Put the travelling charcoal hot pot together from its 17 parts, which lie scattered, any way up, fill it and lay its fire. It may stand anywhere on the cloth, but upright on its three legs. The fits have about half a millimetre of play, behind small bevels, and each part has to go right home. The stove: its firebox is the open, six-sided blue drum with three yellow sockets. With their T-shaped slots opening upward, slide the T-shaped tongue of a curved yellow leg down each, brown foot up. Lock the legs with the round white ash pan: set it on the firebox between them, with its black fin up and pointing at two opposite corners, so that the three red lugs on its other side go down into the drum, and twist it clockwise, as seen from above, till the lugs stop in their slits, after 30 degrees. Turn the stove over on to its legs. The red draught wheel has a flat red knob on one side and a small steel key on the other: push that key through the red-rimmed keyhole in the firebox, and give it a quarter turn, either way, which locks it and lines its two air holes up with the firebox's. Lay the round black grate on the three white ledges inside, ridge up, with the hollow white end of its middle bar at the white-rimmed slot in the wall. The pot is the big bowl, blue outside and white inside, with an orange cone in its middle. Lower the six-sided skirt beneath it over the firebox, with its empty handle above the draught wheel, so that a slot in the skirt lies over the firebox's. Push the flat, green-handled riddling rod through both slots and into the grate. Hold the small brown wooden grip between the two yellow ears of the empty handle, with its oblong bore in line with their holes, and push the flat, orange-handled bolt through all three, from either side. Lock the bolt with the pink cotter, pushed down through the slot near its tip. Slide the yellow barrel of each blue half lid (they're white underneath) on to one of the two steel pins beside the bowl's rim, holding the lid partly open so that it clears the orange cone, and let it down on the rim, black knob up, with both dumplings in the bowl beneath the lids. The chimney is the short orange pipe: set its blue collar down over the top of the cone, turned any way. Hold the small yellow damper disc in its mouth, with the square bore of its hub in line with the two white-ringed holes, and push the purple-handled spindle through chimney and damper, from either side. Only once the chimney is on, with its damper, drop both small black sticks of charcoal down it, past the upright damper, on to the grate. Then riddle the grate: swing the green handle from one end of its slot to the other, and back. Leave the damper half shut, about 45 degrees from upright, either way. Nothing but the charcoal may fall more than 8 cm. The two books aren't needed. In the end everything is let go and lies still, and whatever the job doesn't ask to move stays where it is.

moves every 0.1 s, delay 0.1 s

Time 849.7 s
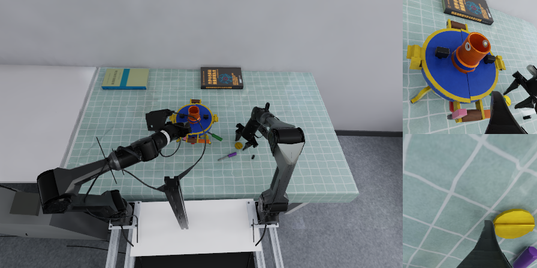C559 R552737378477596485553500415055 L484671366543553573588456480034

R494507500
R495505500
R495504500
R496503500
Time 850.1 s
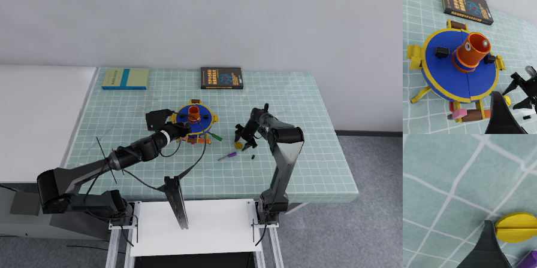C559 R551738378477596485553500415055 L484671366543553573588456480034

R496503500
R495502499
R495502500
R496502500
R496502500
R496502500
R496502500
R496502500
R496502500
R497502499
hold
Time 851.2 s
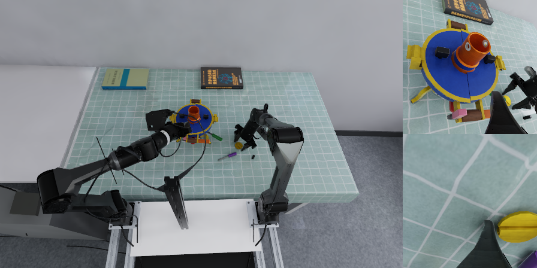C559 R550739378476596486553501415055 L484671366543553573588456480034

hold
hold
hold
R500500500500500500460
